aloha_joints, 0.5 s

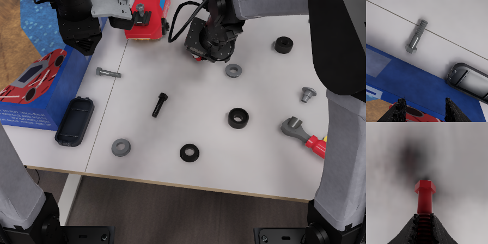R joints 23 115 77 -25 -5 39, 430 -35 42, 39 25 -89, -20 -92 -34, 12. L joints -9 105 93 -72 -6 64, 362 197 140, 11 9 -99, -95 -29 -13, 36. Camera -84 -3 555, 53 1 -85, 1 -100 -1
[-0.149, 1.834, 1.615, -1.258, -0.102, 1.126, 0.38, 0.394, 2.005, 1.351, -0.441, -0.085, 0.680, 0.13]

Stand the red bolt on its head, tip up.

[-0.253, 2.063, 1.729, -1.233, -0.227, 1.433, 0.39, 0.390, 1.980, 1.469, -0.853, -0.236, 0.994, 0.00]
